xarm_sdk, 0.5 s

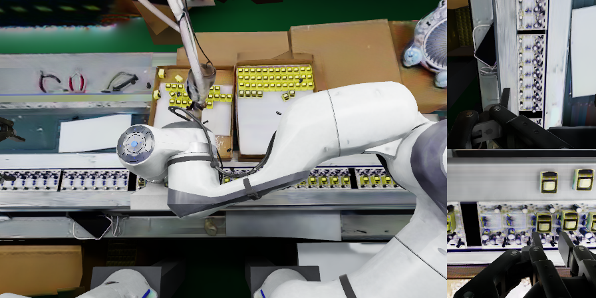R 330 104 25, 2 1 -100, 0 100 1, 25. L 338 433 201, 0 0 -100, 100 0 0, 88. Camera 191 -54 762, 29 1 -96, 0 -100 -1
right.set_servo_cartesian([329.8, 104.0, 24.5, 179.2, 1.3, -180.0])
right.set_gripper_position(237)
left.set_servo_cartesian([337.9, 432.7, 200.8, -179.8, -0.1, 90.3])
left.set_gripper_position(848)

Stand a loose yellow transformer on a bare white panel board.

right.set_servo_cartesian([349.6, 37.5, 47.0, 179.8, 3.7, -179.6])
right.set_gripper_position(238)
left.set_servo_cartesian([338.0, 432.6, 200.8, -179.8, -0.1, 90.2])
left.set_gripper_position(850)
